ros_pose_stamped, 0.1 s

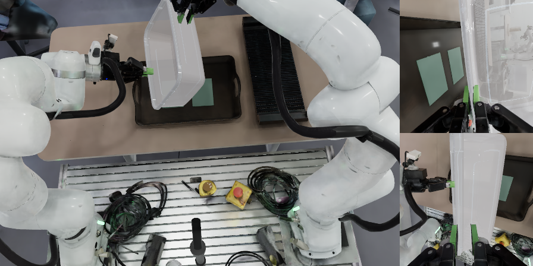R 487 -2 528, -6 34 -94, 16 -93 -34, 23. L 481 136 277, 9 -93 -36, -1 -36 93, 9. Camera -239 -13 1327, 41 -1 -91, -7 -100 -2
right_pose: {position: {x: 0.4873, y: -0.0024, z: 0.5282}, orientation: {x: -0.981, y: -0.083, z: 0.015, w: 0.174}}
right_gripper: {position: 0.0232}
left_pose: {position: {x: 0.4809, y: 0.1363, z: 0.2774}, orientation: {x: 0.825, y: 0.024, z: 0.041, w: 0.563}}
left_gripper: {position: 0.0090}

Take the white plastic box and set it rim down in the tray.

right_pose: {position: {x: 0.4891, y: -0.0033, z: 0.5263}, orientation: {x: -0.982, y: -0.081, z: 0.015, w: 0.172}}
right_gripper: {position: 0.0240}
left_pose: {position: {x: 0.4760, y: 0.0916, z: 0.2749}, orientation: {x: 0.789, y: 0.054, z: 0.052, w: 0.610}}
left_gripper: {position: 0.0003}
